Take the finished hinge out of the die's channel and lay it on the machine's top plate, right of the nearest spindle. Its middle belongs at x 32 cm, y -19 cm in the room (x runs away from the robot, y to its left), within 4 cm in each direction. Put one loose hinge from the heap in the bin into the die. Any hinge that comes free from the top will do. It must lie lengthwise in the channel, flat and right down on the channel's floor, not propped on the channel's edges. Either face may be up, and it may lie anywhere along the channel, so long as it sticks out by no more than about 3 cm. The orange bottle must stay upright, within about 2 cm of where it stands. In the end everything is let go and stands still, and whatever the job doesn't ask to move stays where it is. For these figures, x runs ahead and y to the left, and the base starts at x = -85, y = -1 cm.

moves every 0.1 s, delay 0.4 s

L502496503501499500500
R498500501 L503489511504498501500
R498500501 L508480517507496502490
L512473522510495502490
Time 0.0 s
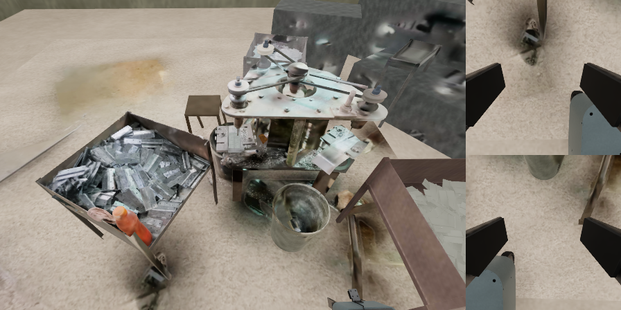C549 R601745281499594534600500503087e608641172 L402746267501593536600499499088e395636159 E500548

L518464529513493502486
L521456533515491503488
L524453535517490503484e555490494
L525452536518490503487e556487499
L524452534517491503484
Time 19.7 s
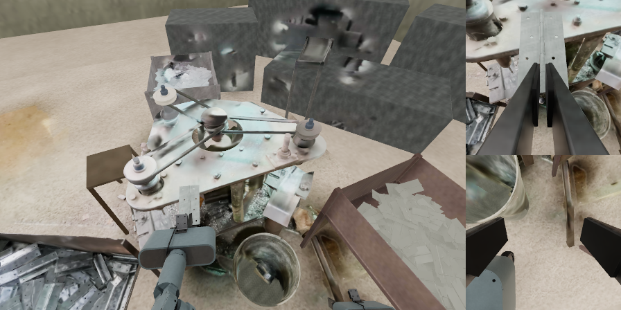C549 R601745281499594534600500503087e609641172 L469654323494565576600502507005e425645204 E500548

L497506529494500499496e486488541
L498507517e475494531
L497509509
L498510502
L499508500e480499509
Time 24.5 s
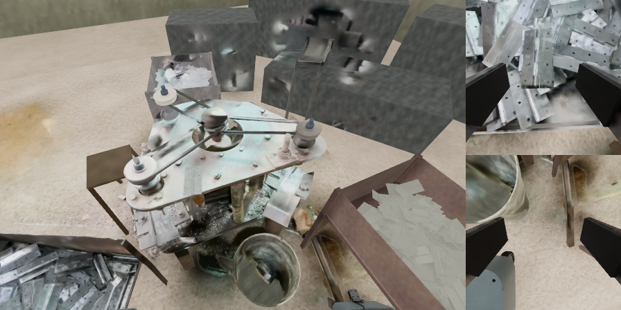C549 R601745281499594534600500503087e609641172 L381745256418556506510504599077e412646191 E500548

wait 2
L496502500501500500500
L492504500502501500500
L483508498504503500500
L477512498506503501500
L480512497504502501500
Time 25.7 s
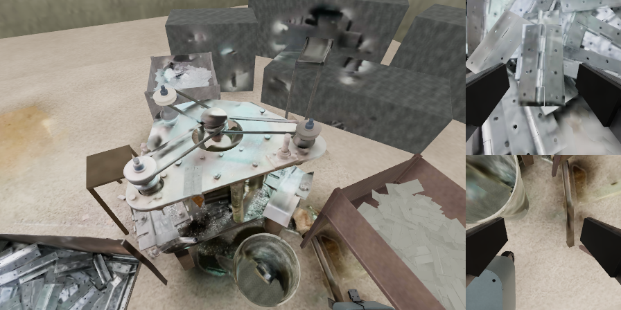C549 R601745281499594534600500503087e609641172 L371752254417555511511497599077e406647192 E500548

L499503501
hold
hold
hold
L500500500500500500460
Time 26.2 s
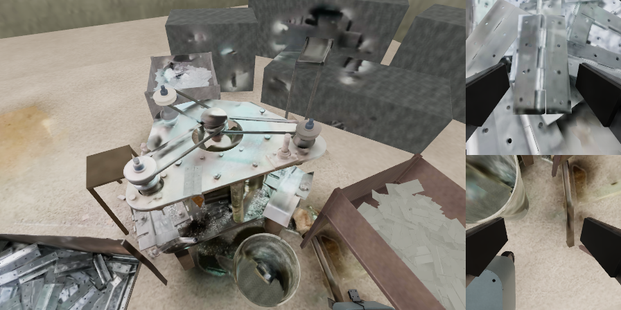C549 R601745281499594534600500503087e609641172 L368756254417555512512496599077e405647195 E500548

L500500500500500500460
L499499501500500500460
L500500501500500500460
L500500500500500500460
L502494500
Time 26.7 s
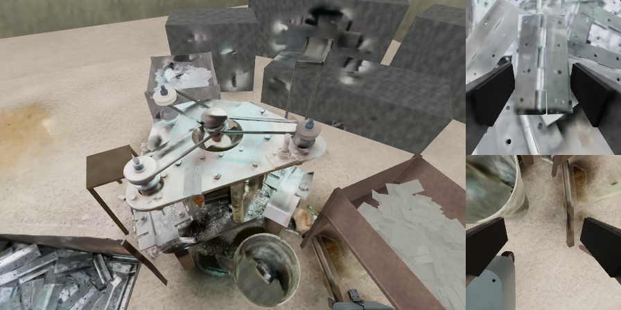C549 R601745281499594534600500503087e609641172 L368756255417555512512496599063e405647195 E500548

L504490499
L507481500
L509473500
L509472501
L506473502
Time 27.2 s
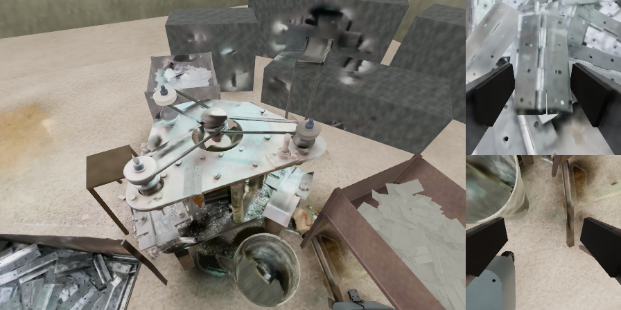C549 R601745281499594534600500503087e609641172 L369754255418555512512496599063e405647194 E500548

L504481502
L503489501
L501495500
hold
hold
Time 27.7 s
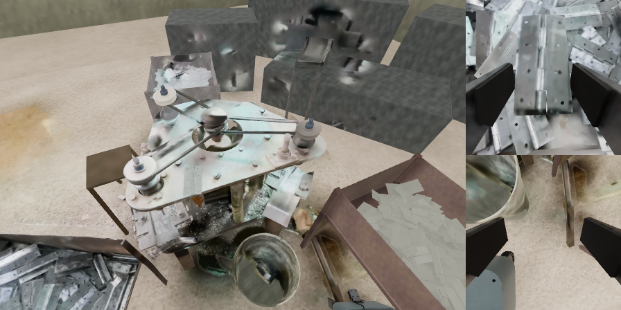C549 R601745281499594534600500503087e609641172 L373741256418555512512496599063e404646185 E500548

hold
L502495502500502500490
L504491504499504499490
L507482507498508497490
L510473510497512496490
L517465516496516495490
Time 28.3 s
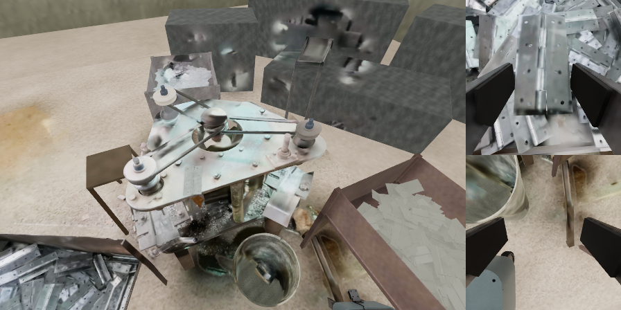C549 R601745281499594534600500503087e609641172 L373739256418555513512496599063e404645183 E500548

L523459522496520494490
L530462530496521493490
L537469535495521492490
L539473539495520492490
L538473541496520493490
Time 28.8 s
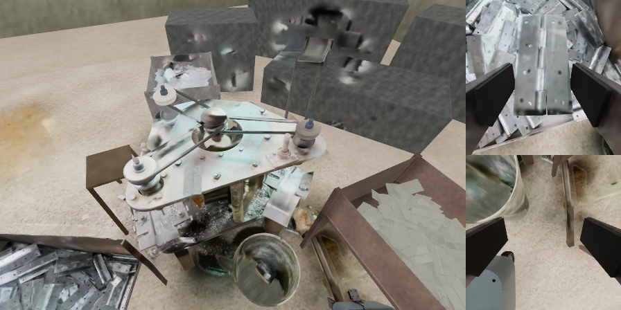C549 R601745281499594534600500503087e609641172 L380725264426562527534500594063e396643175 E500548

L539475542496519493490
L540476542496519493490e499506526
L540482545496517493490e505507533
L540489546496515494490
L540496547496513496490
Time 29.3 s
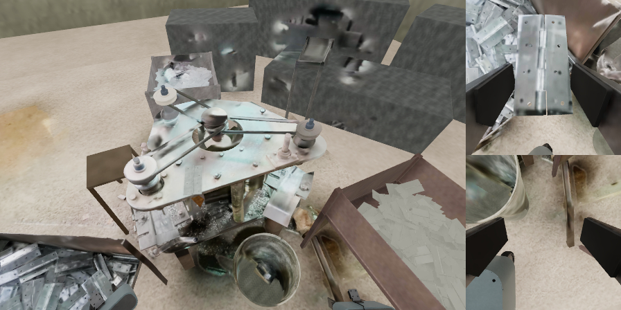C549 R601745281499594534600500503087e609641172 L400709283451575544568502573063e388643178 E500548

L538501546496511497490
L533503542497509497490
L528504536498506498490
L522503528498505498490e516500526
L517503522498504499490
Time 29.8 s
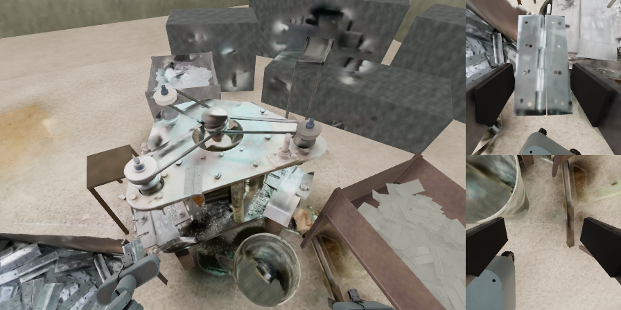C549 R601745281499594534600500503087e609641172 L422704306473583548587500549063e391646197 E500548

L511502513499502499490
L507500509
L503501504
hold
hold
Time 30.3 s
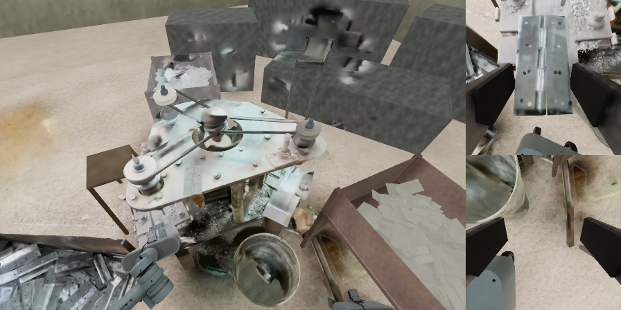C549 R601745281499594534600500503087e609641172 L435707321481586547592498539063e398647213 E500548

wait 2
L499502505499500499490
L498505508497500499490
L496510516494500498490
L495515523493500496490
L493514525496499497490
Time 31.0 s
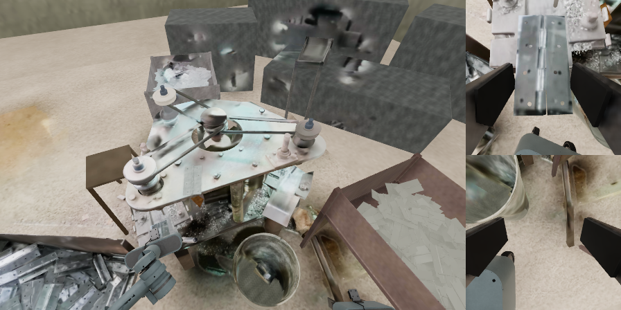C549 R601745281499594534600500503087e609641172 L436707323482587547592498539063e399646216 E500548

L493512524
L493509521504500502490
L494507518507500504490
L496506510506500503490
L498507503505500502490
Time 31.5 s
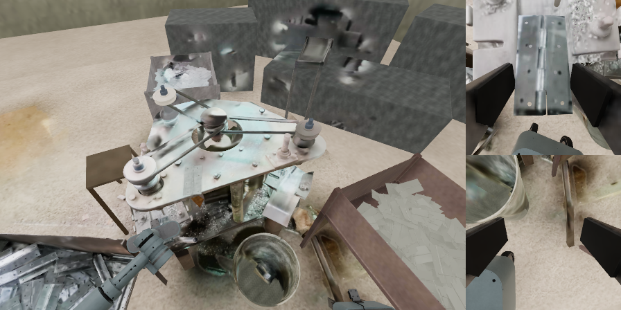C549 R601745281499594534600500503087e609641172 L434714333486591539592497540063e400644226 E500548

L499504500
hold
hold
hold
L500500500500500500514
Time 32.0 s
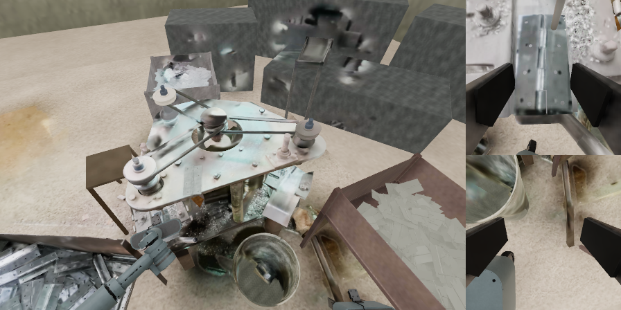C549 R601745281499594534600500503087e609641172 L432717340483586548592497540063e400644228 E500548

L500501500500500500510
L501500501500500500507
hold
hold
hold
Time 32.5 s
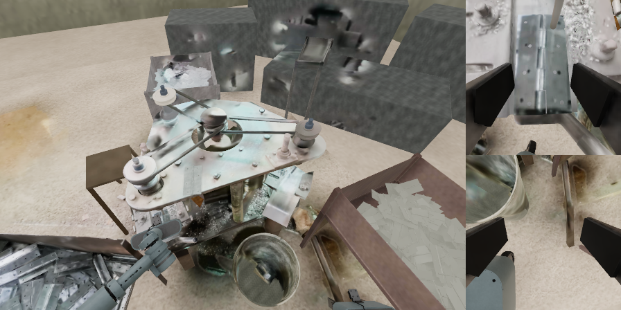C549 R601745281499594534600500503087e609641172 L432717340483586548592496539069e400644227 E500548

L500496499
L500492498
L501484494
L501477490
L500475479
L498475469
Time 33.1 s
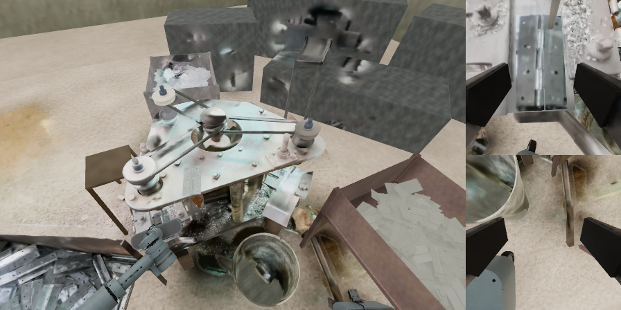C549 R601745281499594534600500503087e609641172 L432716339482586548592497540073e400644227 E500548

L497478467
L498480470
L499484476
L499487480
L499491487
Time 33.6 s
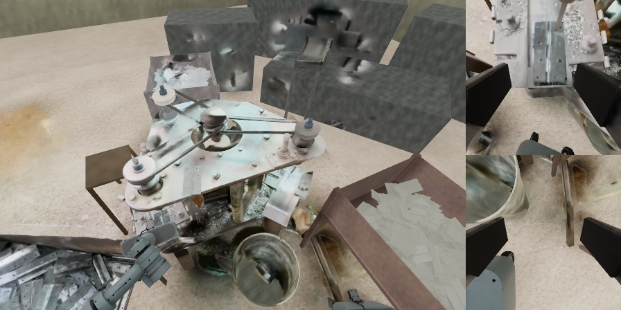C549 R601745281499594534600500503087e609641172 L432704329482586548592497540073e398646219 E500548

L500495493
L500498497e503501494
Le503501495
hold
hold
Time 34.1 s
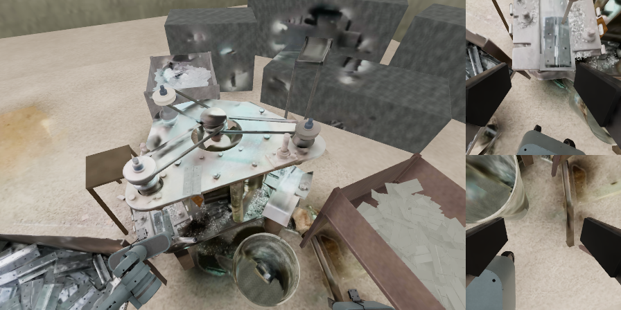C549 R601745281499594534600500503087e609641172 L431696319482586548592497540073e396647211 E500548

hold
hold
hold
hold
hold
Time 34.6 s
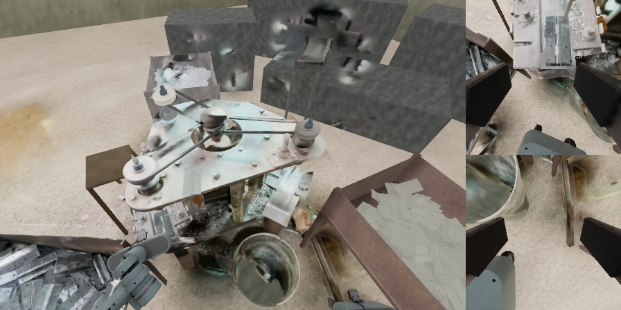C549 R601745281499594534600500503087e609641172 L431696318482586548592497539073e396647210 E500548

hold
hold
hold
hold
hold
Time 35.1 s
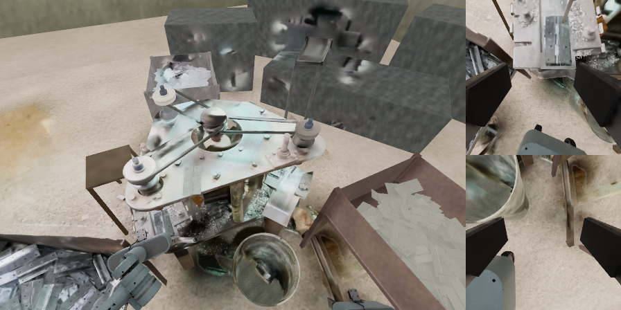C549 R601745281499594534600500503087e609641172 L431696318482586548592497539073e396647210 E500548

hold
